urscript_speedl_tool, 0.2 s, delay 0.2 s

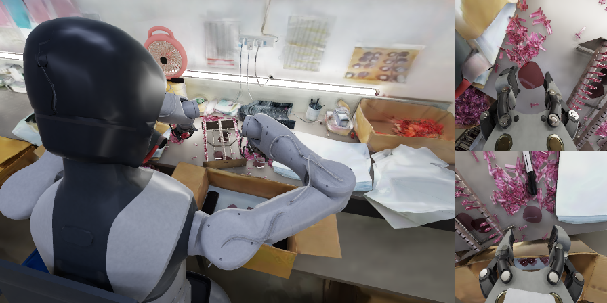R 148 703 661, 16 93 33, 93 -3 -36, 73. L -224 719 828, -22 88 42, 91 3 41, 50. Camera 935, 0 71 70, 100 0 0

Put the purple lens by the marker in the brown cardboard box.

speedl(in_tool([0.000, 0.004, 0.031, -0.04, 0.00, 0.10]), a=5) # right
rq_move(99) # right
speedl(in_tool([0.000, 0.000, 0.000, 0.00, 0.00, 0.00]), a=5) # left
rq_move(236) # left
